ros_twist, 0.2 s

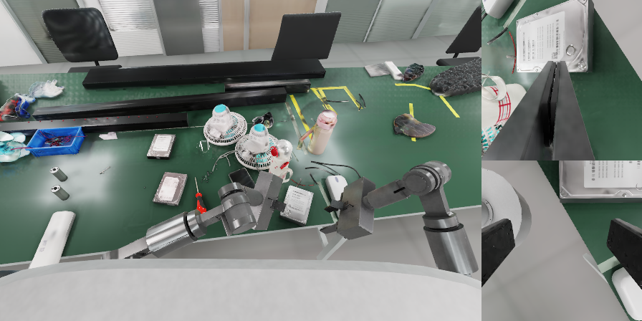R 393 -293 107, 14 33 -93, 92 -39 1, 74. L 446 -139 107, 32 -52 -79, -79 32 -53, 0. Base. Head 0 52. Camera 59 2 821, 63 -1 -77, 1 -100 1

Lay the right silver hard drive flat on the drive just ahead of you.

right_twist: {linear: {x: 0.000, y: 0.000, z: 0.000}, angular: {x: 0.00, y: 0.00, z: 0.00}}
right_gripper: {position: 0.072}
left_twist: {linear: {x: 0.000, y: 0.000, z: 0.000}, angular: {x: 0.00, y: 0.00, z: 0.00}}
left_gripper: {position: 0.000}
cmd_vel: {linear: {x: 0.046, y: -0.018}, angular: {z: -0.02}}
head: {pan: 0.00, tilt: 0.00}
